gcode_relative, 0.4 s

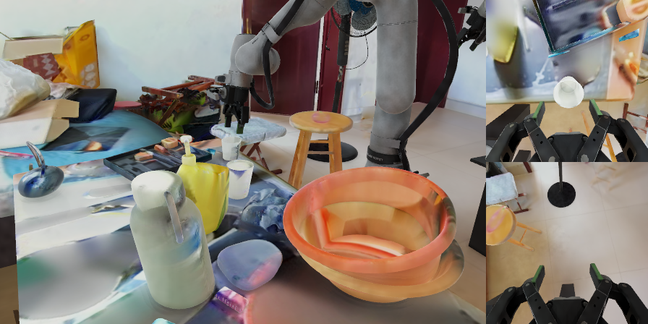R 349 -363 356, 48 0 -88, -3 -100 -1, 91. L 372 698 108, -4 16 -99, 99 13 -2, 91. Camera -923 1180 564, 85 -35 -39, -37 -93 0

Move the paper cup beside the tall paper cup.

T2 G91 G1 X-1.0 Y3.8 Z-22.2
